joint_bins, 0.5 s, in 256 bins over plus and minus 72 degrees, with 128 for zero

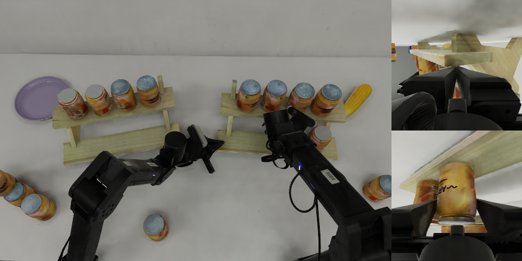R joints 16 92 66 -35 36 47, 390 -301 104, 51 -45 -73, 66 75 0, 65. L joints -36 123 59 48 27 9, 388 -81 52, 42 -87 -26, 90 43 1, 0. Camera -10 -17 892, 47 2 -88, 2 -100 -1

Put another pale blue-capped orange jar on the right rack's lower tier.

128 128 128 128 128 128 127 128 128 128 128 128 128 0
